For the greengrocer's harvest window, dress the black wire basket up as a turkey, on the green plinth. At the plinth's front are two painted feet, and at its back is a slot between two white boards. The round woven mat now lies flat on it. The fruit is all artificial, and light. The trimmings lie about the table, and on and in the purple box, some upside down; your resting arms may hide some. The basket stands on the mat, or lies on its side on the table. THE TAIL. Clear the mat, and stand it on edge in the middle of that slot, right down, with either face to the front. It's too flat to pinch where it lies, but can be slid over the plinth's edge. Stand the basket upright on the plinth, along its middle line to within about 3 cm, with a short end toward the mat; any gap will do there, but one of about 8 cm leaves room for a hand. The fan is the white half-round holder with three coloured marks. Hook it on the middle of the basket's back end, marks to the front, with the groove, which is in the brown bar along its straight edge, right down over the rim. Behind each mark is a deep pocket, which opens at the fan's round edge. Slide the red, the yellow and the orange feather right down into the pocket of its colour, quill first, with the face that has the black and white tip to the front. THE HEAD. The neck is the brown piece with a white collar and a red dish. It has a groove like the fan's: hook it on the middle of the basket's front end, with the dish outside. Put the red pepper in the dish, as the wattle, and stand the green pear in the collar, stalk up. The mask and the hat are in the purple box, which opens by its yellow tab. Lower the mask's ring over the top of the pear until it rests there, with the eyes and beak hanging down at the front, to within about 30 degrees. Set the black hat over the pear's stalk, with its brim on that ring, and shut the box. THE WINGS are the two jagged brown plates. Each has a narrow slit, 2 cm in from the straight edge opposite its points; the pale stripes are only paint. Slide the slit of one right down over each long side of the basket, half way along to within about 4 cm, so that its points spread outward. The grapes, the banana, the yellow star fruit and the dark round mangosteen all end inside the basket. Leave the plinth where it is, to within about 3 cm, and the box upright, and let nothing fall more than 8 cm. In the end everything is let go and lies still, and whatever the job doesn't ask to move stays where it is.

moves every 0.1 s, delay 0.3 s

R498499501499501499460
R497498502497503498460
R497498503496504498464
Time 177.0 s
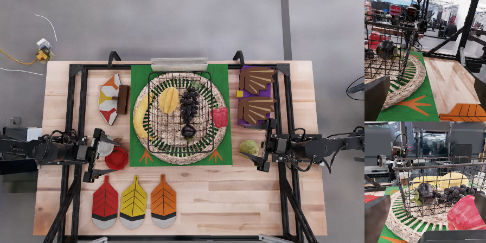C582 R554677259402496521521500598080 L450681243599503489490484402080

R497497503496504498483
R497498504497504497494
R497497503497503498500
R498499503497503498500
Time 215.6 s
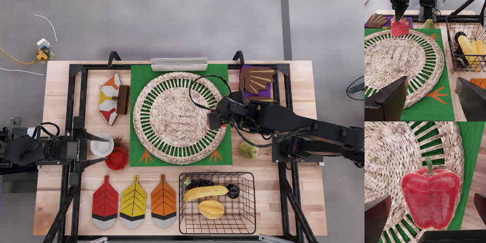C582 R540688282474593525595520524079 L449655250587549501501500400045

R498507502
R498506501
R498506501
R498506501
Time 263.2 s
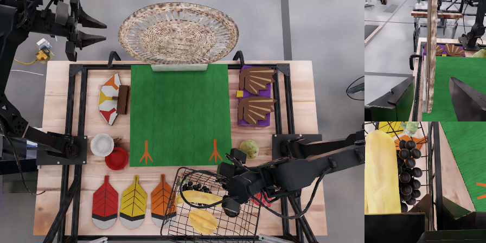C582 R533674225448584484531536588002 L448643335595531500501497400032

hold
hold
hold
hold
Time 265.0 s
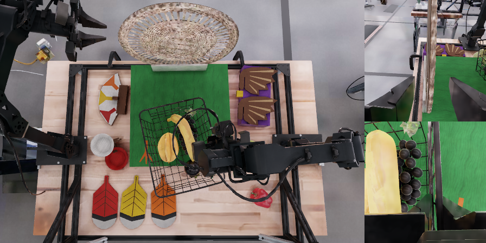C582 R527672264475589539597522513002 L448643335595531500501497400032

R500500502
hold
hold
hold
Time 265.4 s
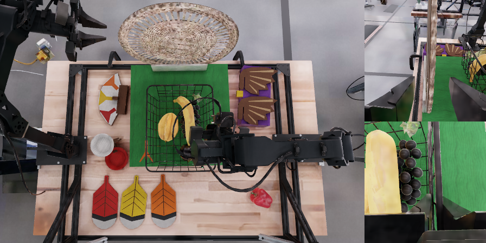C582 R527672269481587545598521502002 L448643335595531500501497400032

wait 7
R500504500
R500508500
R500509501
R501508501
R501508500
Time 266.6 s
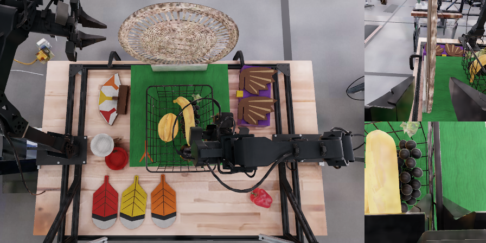C582 R527673269481587545598521502002 L448643335595531500501497400032

R500507500
R500506501
R500505500
R500505500
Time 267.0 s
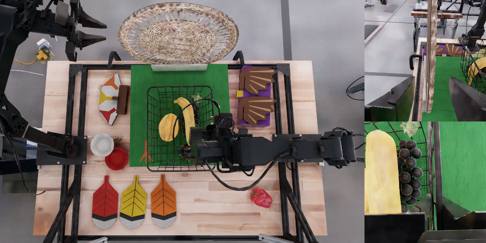C582 R527676270481587545598521502002 L448643335595531500501497400032

R500504500
R500504500
R500505500
R500505500
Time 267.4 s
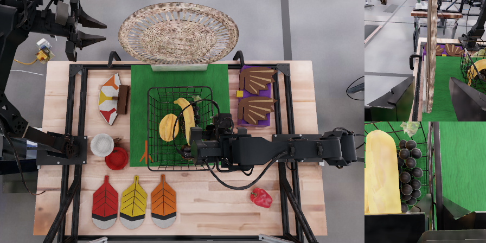C582 R527678270481587545598521502002 L448643335595531500501497400032

R501505500
R500505499
R500504500
R500505500
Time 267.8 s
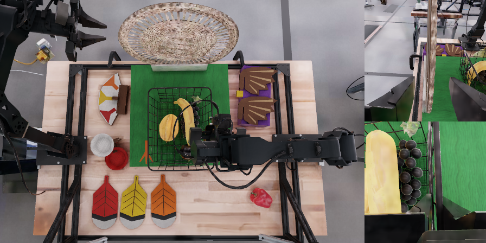C582 R527680270481587545598521502002 L448643335595531500501497400032

R500505500
R500503499
hold
hold
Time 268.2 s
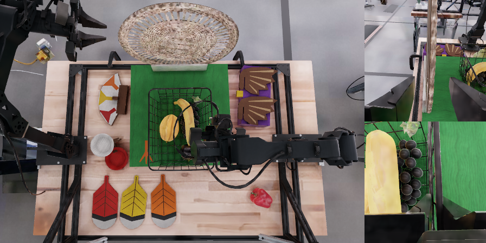C582 R527682270481587545598521502002 L448643335595531500501497400032

hold
R500501500499500499526
R501501500499500499526
R500500500500500500520
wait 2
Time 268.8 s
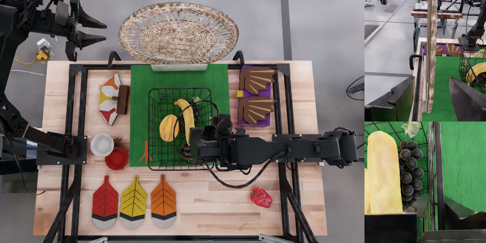C582 R527682270480587545598521502015 L448643335595531500501497400032

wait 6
R502495497 L499505498500500501507
R503489495 L498510497500500503507
R504487493 L497511496500500504500
R504487494 L497510495500500505500
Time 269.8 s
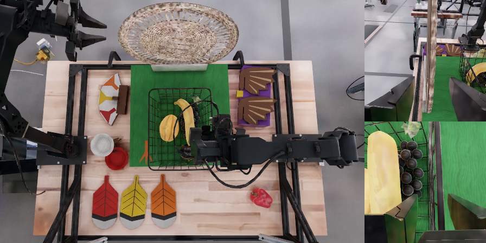C582 R527681270480587545598521502027 L448643334595531500502496400034

R504487493 L497510495500500505500
R503487494 L497509496500500504500
R503487495 L497511496501500504500
R504487496500499500500 L497512496501501505500
